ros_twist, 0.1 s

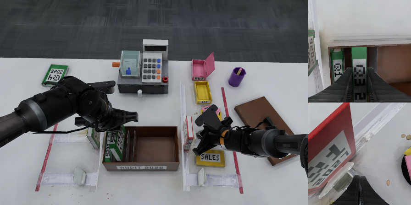R 304 -191 36, 38 37 -85, 68 -73 -1, 0. L 285 71 139, 17 -16 -97, 0 -99 16, 16. Camera 13 -38 692, 54 0 -84, 0 -100 0

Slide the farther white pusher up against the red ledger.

right_twist: {linear: {x: 0.042, y: -0.102, z: 0.069}, angular: {x: -0.26, y: -0.21, z: -0.09}}
right_gripper: {position: 0.000}
left_twist: {linear: {x: -0.029, y: 0.004, z: -0.031}, angular: {x: -0.01, y: -0.28, z: 0.07}}
left_gripper: {position: 0.000}
